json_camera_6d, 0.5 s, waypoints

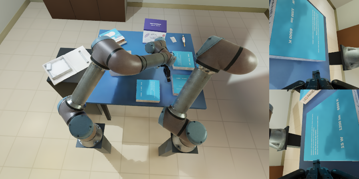R 493 -63 1100, -36 92 18, 1 -19 98, 0. L 262 -71 1101, 25 95 17, -1 18 -98, 0. Camera 986, 2 -49 -87
{"right": {"position": [0.493, -0.063, 1.100], "rotation": [-0.933, -0.355, -0.056, 0.012, -0.187, 0.982], "gripper": 0.000}, "left": {"position": [0.262, -0.071, 1.101], "rotation": [0.968, -0.245, -0.059, -0.013, 0.183, -0.983], "gripper": 0.000}}

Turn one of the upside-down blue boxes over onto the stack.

{"right": {"position": [0.499, -0.058, 1.101], "rotation": [-0.934, -0.354, -0.057, 0.011, -0.186, 0.982], "gripper": 0.000}, "left": {"position": [0.269, -0.068, 1.104], "rotation": [0.967, -0.246, -0.060, -0.014, 0.185, -0.983], "gripper": 0.000}}
